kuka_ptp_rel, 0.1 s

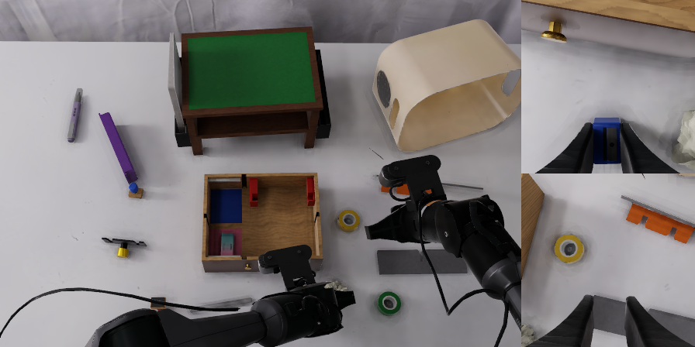R joints 6 87 -55 2 40 -2, 335 -211 137, 40 11 -91, 24 -97 -1, 22. L joints -67 121 -79 19 50 -89, 226 -49 14, 25 5 -97, 21 -98 0, 17. Camera -9 8 972, 45 1 -89, 2 -100 0

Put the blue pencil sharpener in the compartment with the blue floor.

R: GRIP(22.0)
L: PTP_REL {A1 0.06, A2 -0.90, A3 -0.37, A4 -0.36, A5 1.21, A6 0.54}
L: GRIP(0.0)
